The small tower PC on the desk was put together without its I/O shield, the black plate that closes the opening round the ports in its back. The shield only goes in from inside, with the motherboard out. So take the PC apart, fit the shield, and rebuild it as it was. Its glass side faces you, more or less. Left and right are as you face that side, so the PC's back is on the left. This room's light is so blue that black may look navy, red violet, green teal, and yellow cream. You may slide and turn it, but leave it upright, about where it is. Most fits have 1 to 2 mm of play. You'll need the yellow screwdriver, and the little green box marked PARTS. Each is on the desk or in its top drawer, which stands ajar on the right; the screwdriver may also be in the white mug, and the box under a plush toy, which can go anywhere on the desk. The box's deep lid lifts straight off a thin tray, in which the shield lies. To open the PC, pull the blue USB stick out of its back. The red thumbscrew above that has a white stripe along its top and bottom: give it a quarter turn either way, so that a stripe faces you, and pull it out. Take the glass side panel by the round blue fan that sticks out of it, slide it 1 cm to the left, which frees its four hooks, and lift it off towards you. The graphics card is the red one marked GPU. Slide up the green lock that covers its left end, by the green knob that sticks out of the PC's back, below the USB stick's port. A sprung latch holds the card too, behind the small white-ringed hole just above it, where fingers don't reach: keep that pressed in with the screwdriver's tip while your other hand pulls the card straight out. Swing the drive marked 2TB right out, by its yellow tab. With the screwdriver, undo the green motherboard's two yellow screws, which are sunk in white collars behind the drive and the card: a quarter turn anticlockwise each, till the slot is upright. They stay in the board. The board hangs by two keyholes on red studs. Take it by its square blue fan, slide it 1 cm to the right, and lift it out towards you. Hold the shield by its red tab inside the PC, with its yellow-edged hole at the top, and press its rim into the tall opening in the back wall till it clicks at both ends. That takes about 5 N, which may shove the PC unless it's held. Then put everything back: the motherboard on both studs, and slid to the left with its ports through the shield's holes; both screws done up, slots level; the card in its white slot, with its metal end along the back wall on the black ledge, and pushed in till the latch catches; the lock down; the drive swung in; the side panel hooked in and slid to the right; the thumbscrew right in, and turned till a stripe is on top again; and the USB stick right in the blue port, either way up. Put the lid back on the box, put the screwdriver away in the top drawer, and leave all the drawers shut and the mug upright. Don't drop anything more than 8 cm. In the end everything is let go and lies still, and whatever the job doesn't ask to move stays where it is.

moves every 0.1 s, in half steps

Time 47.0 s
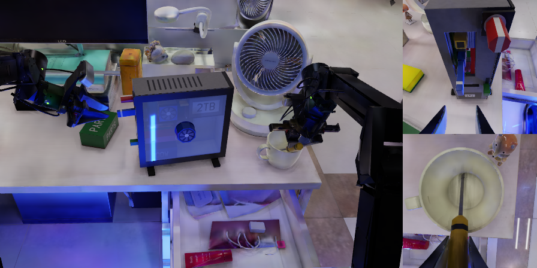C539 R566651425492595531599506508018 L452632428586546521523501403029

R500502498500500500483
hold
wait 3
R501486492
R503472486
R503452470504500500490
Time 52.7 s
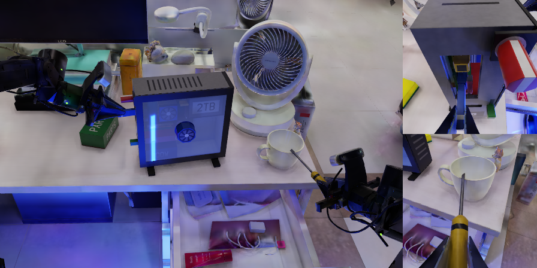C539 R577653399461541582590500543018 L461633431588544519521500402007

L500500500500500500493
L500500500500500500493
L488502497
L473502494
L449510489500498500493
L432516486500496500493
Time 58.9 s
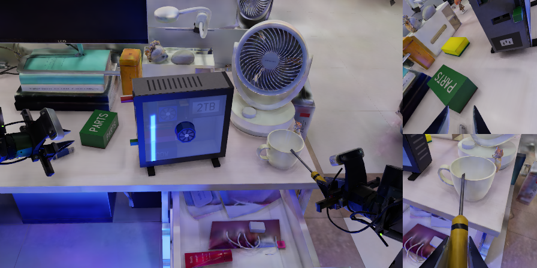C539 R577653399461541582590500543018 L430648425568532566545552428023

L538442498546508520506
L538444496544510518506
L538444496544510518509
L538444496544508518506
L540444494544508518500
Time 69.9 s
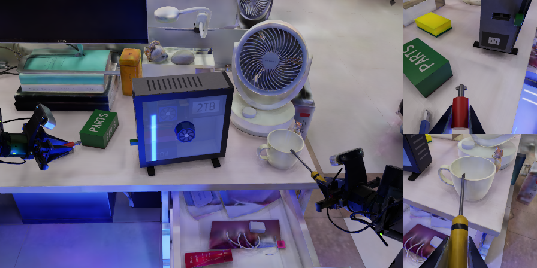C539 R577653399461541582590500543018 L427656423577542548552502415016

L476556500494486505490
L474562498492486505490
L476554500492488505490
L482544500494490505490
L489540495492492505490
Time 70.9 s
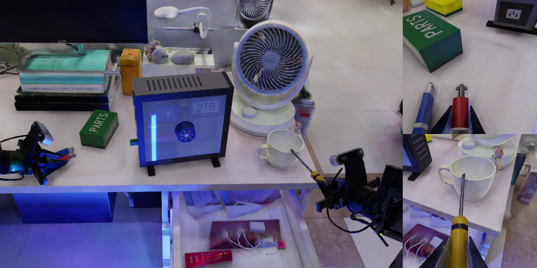C539 R577653399461541582590500543018 L422669424573542554559502419016

L499530492492496503490
L499524492492496503490
L499520494492496503490
L501518494492498503490
L501518492492498503490
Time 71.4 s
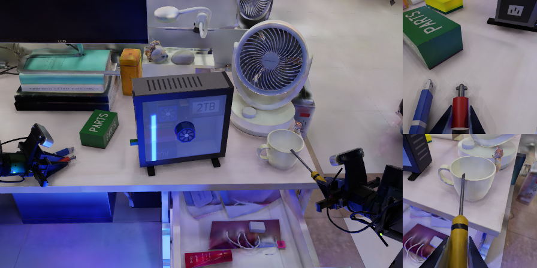C539 R577653399461541582590500543018 L422670424573542554559502419016

L501518492492498505490
L501516492492498503490
L501514494494498503490
L502510496
L500506498
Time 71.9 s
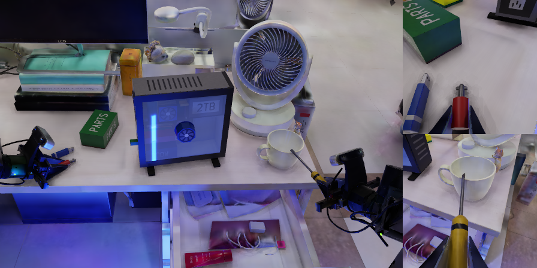C539 R577653399461541582590500543018 L422672423572545554560500420016

hold
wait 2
L500500500500500500517
L500500500500500500517
L500500500500500500514
hold
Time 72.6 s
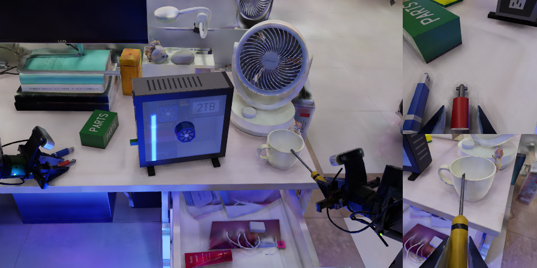C539 R577653399461541582590500543018 L422672423571545554560500420031

hold
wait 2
L497468492502498502500
L495434484502498504500
L521432484515496513500
L549454483524494522500
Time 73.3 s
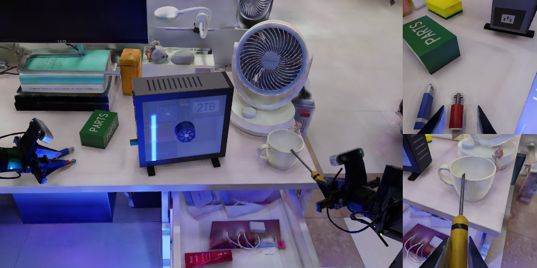C539 R577653399461541582590500543018 L424664420568546557561508421031

L542478494520496516500
L539472504524494518500
L546472498528490523500
L542474500522494518500
L537470505524492518500
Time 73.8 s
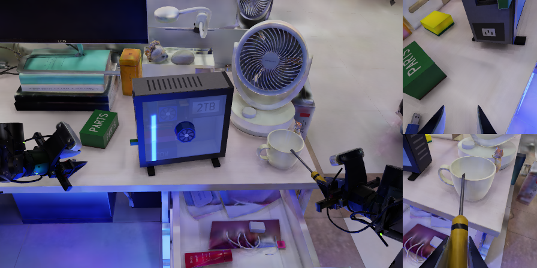C539 R577653399461541582590500543018 L436660418559546566560529425031

L546470500528490522500
L540472500524494516500
L536470503526492518500
L548468500528490523500
L542472500524494516500
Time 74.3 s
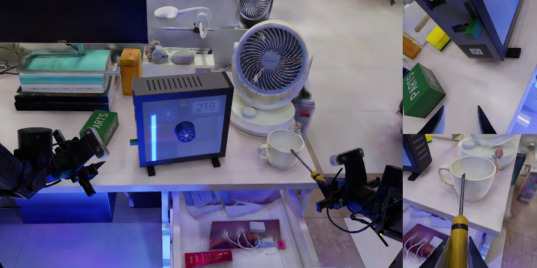C539 R577653399461541582590500543018 L449655415550543575555551434031

L536470503526490518500
L548468500528490523500
L540470500524494518500
L536470503526492518522
L548470500530490521522
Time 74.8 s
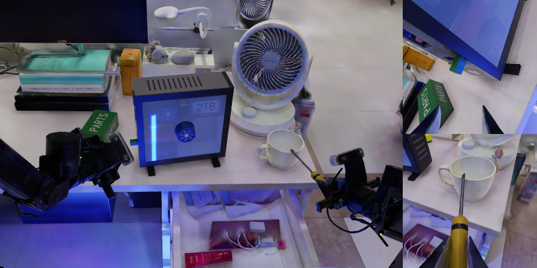C539 R577653399461541582590500543018 L460651414541537583548569446046

L542472500524494516512
L538472502524492518514
L551470503528490522513
L542472502524494516507
L541470504526492516500
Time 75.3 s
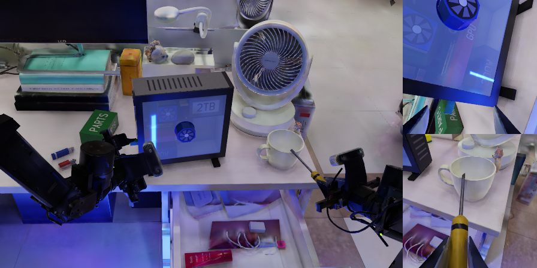C539 R577653399461541582590500543018 L472648413534529589536584459065

L553468505528490522500
L546472502524494516500
L543472504526492516500
L551472505528490522500
L544474502524494516500
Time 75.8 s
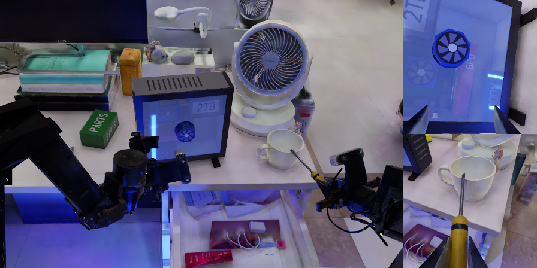C539 R577653399461541582590500543018 L485645412528518594521595475065

L541474504521492514500
L541476508522490516500
L549478504522494516500
L524480504515496509500
L516482504513494507500
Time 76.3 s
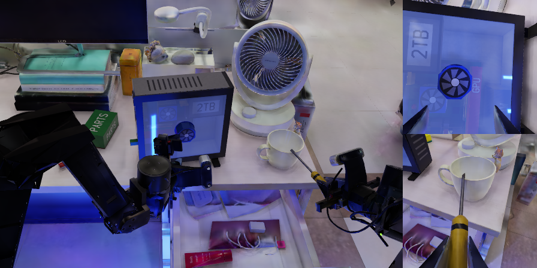C539 R577653399461541582590500543018 L495643413524510597509599488065

L520482504513494505500
L522486502513496505500
L518486502513496505500
L512486503510496503500
L512484503508496501500
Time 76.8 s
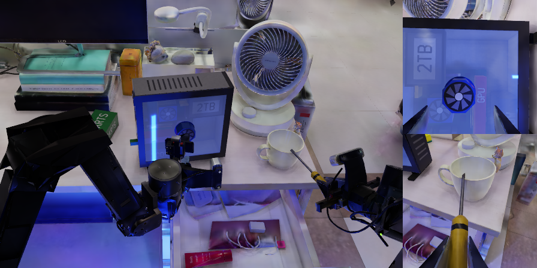C539 R577653399461541582590500543018 L500642414522505597503600495065

L512486503508496501500
L512488503508498501500
L508488501508498501500
L504486502506498499500
L500488502
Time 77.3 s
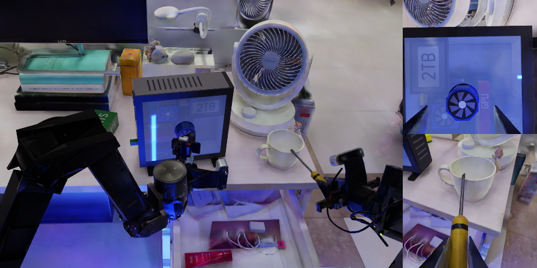C539 R577653399461541582590500543018 L502641414522502598499600498065

L498490502
L498490502
L496490502
L498492502
L498494502
L498496500
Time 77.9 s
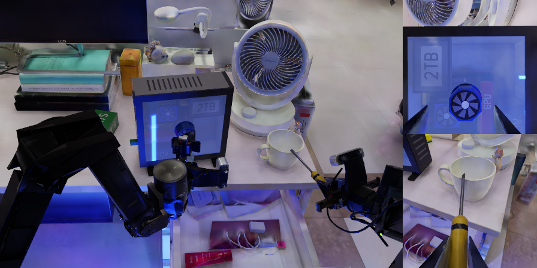C539 R577653399461541582590500543018 L502640414521501598500600499065

hold
hold
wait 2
L494502523
L488502543
L489502537
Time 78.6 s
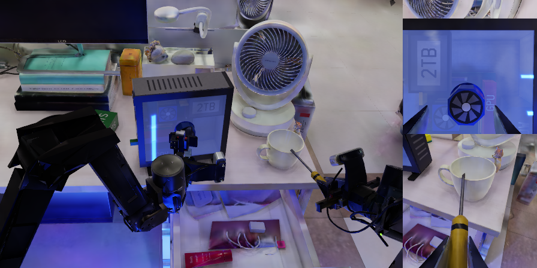C539 R577653399461541582590500543018 L500640419519500598501600500065

L495506531498504504500
L501506528496506504500
L497506532
L498506522
L503506510498502500485
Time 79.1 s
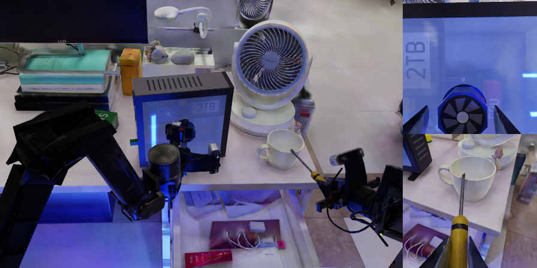C539 R577653399461541582590500543018 L498640425520501598499600499062

L506504501498502500485
L504504500500502500491
L504502500
L504502500
L504500500
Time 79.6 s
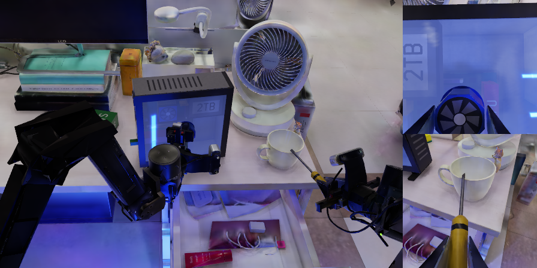C539 R577653399461541582590500543018 L498641425521501598499600499050

L504500500500502500460
L502500500500500500460
L502500500500500500460
L502500500500500500460
L500500500500500500460
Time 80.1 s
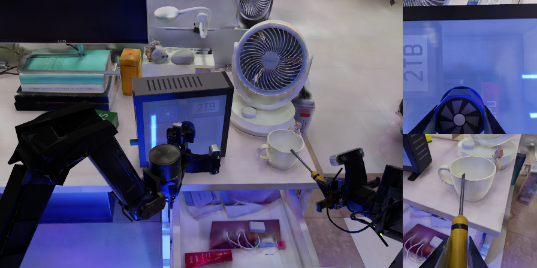C539 R577653399461541582590500543018 L499641425521501598499600499044

L496498498
L490498497
L486496497
L482496496
L486496497
L492496499
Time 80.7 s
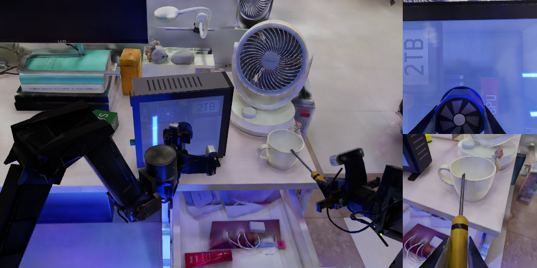C539 R577653399461541582590500543018 L497641424522502598499600499044

L495496494
L497496490
L497496488
L501496486
L499496490
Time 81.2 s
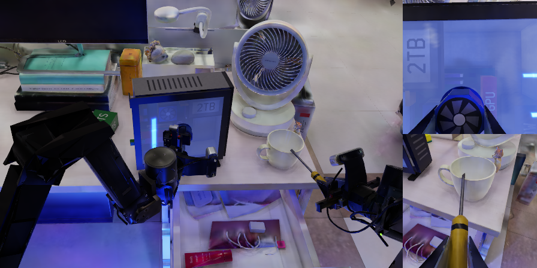C539 R577653399461541582590500543018 L497641422521502598499600498044

L499496494
L498494500
L496488500
L496486500
L496486500
L496486502
L498488502
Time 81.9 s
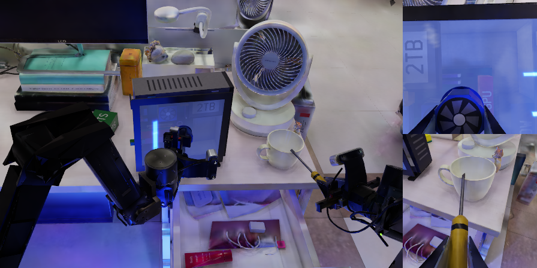C539 R577653399461541582590500543018 L497642422521503598498600498044

L498492500
L498494500
hold
hold
hold
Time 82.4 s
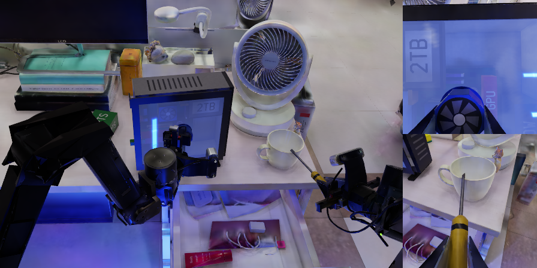C539 R577653399461541582590500543018 L497641422521502598499600499044

hold
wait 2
L503500470
L504498439
L509494443
L484492453499496494490
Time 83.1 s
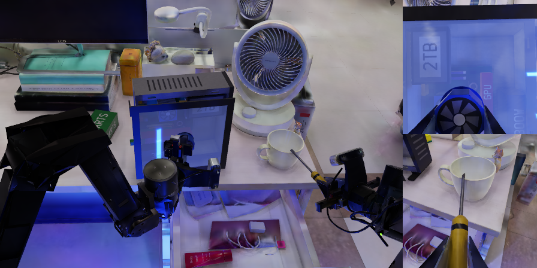C539 R577653399461541582590500543018 L498640413522502598499600499044

L454492456495492490490
L441492451491490487490
L438496462488490483490
L433506472486488481490
L426514481484486481490
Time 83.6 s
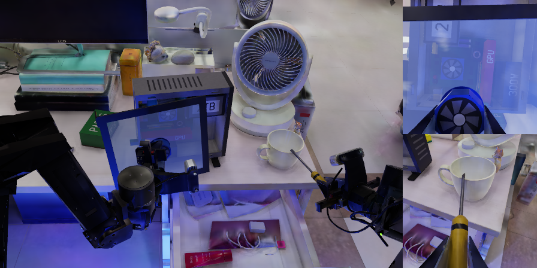C539 R577653399461541582590500543018 L483637404514506599511599493044

L447512489487488487490
L447514489487490487490
L436516486485490485490
L424518485482486484490
L451516490487490489490
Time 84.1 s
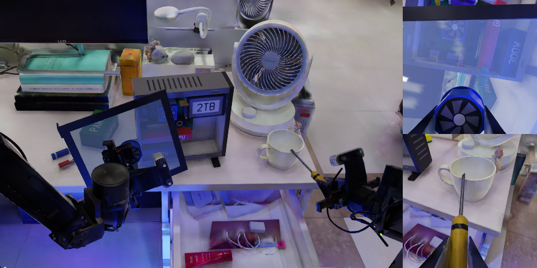C539 R577653399461541582590500543018 L468637401506513599525596486044

L451520492487490489490
L437520494485488485490
L421520493482484482490
L423524495480486482490
L425528497478486484490
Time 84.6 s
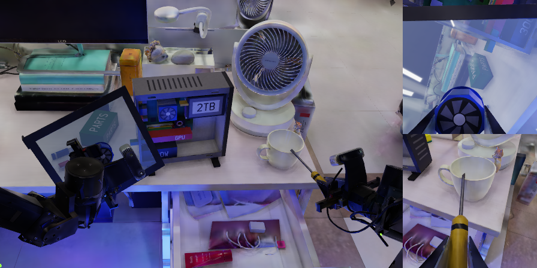C539 R577653399461541582590500543018 L452639400498522597540589481044

L428528499478486484490
L426530501480486482490
L426530503480486482490
L428530505480488482490
L430528508478488482490
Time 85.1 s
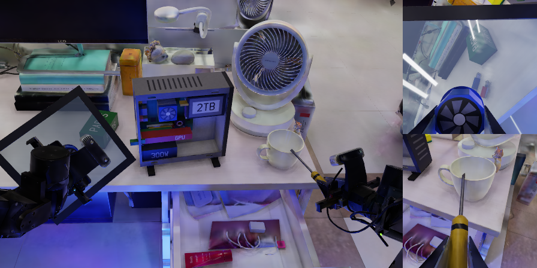C539 R577653399461541582590500543018 L433642401490535593556579476044

L431528512478488482490
L431524516480486482490
L433520518482486482490
L434520520482488482490
L434522520480488480490
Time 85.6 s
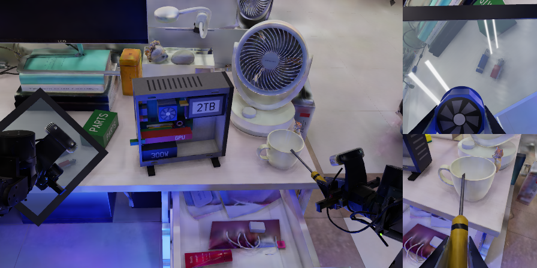C539 R577653399461541582590500543018 L415646405484549586570567475044

L461518512487494487490
L463518513487494487490
L450520521484492483490
L432520524482486482490
L457516516487490485490
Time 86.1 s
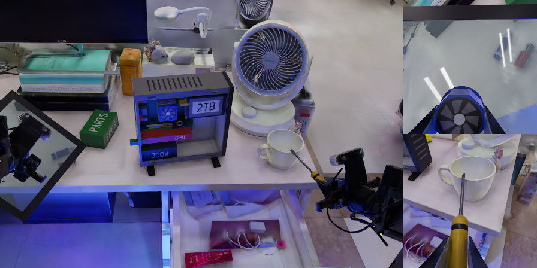C539 R577653399461541582590500543018 L402649409481558579579557477044

L461518516487492485490
L450520523484492481490
L434520526482486480490
L457516516487490485490
L461518516486492483490
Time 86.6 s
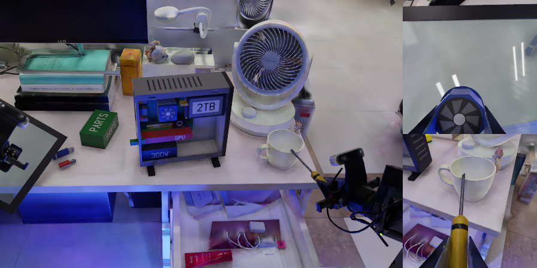C539 R577653399461541582590500543018 L389651414481567572586546480044

L452520521482492482490
L434520524480488480490
L459518514484492483490
L463520513486492483490
L456522520484490479490
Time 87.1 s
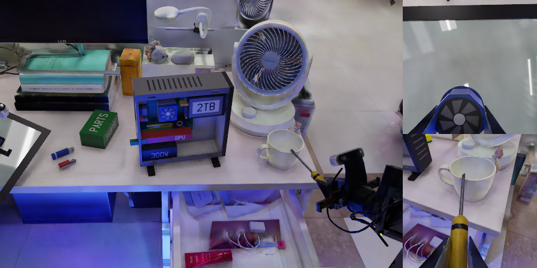C539 R577653399461541582590500543018 L376653420483575564592535483044

L438520524482486478490
L459518512484490483490
L465520511484492481490
L455520518482490478490
L440520524482486478490
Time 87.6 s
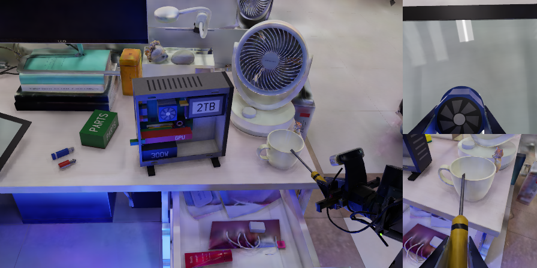C539 R577653399461541582590500543018 L361654427486583554597523490044

L461520510484488481490
L469520509484490481490
L457518514482490478490
L444518521480486476490
L464518503482488480490
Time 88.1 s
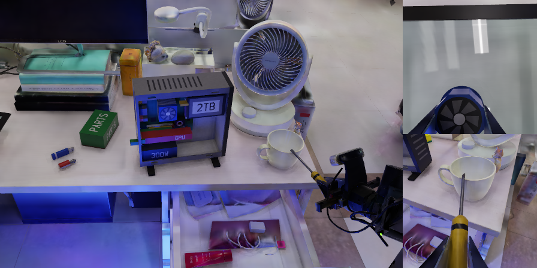C539 R577653399461541582590500543018 L347656433489589545599513498044

L478526500482492482490
L480528504484492481490
L476530506486492483490
L482528498486492483490
L493520495489496485490
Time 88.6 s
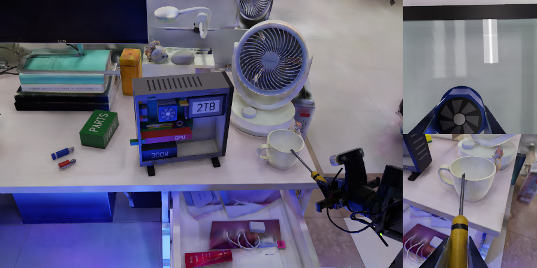C539 R577653399461541582590500543018 L339660437493592538600506504044

L507522491491498487490
L515526491493500489490
L515528493495500490490
L513528493497500492490
L512526495497500492490
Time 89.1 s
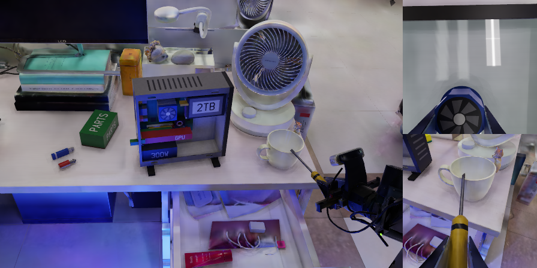C539 R577653399461541582590500543018 L339664436495593536600503504044

L512520495497500494490
L510516497497500494490
L512514495497500492490
L512508495497500494490
L512508495497500494490
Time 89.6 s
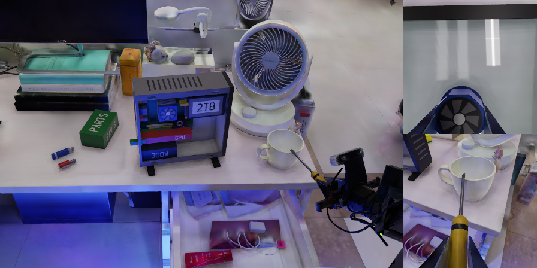C539 R577653399461541582590500543018 L338666437495593536600504504044

L512510495497500492490
L511508493495500492490
L511506493495500494490
L511506493497500494490
L508506495
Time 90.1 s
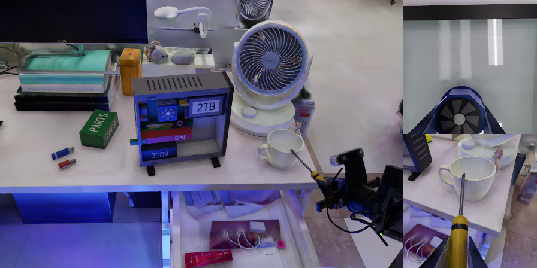C539 R577653399461541582590500543018 L340666436497593536600501504044

L504504496
L502500496
L502500496
L502502496
L502502496
hold
L500500498498500500516
L500500498498500500516
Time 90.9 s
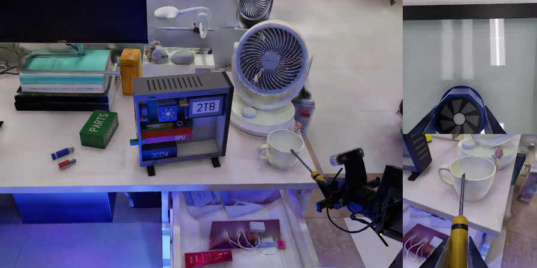C539 R577653399461541582590500543018 L340666436498594535600500505051

L498500500500500500514
hold
L498500504
L498500504
hold
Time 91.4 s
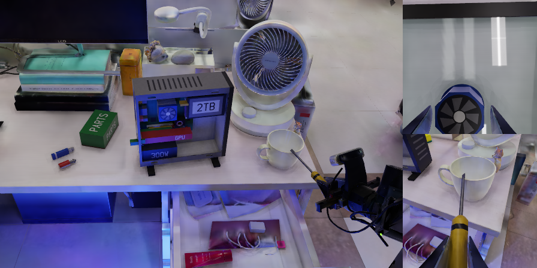C539 R577653399461541582590500543018 L340666436498594535600501505059

L501470492
L504440482
L534440477505494491500
L562456480510488483500
L563482490512488481500
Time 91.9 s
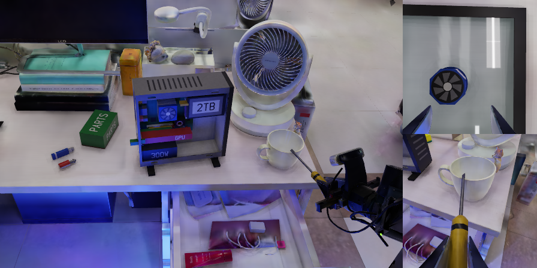C539 R577653399461541582590500543018 L346657431502592538599495508059

L568492496514486481500
L570490496516484478500
L566488496514484481500
L568488500516484478500
L572490497516484476500
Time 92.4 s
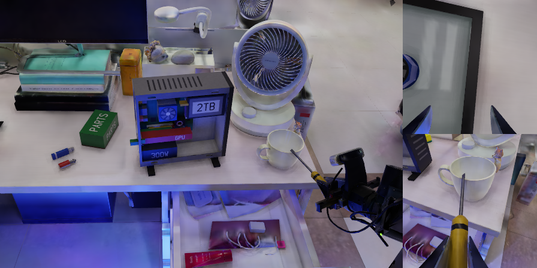C539 R577653399461541582590500543018 L363656429512587548596478518059

L566490498514486479500
L568490498514484479500
L572490495516484478500
L568490496514484479500
L568488498516484478500
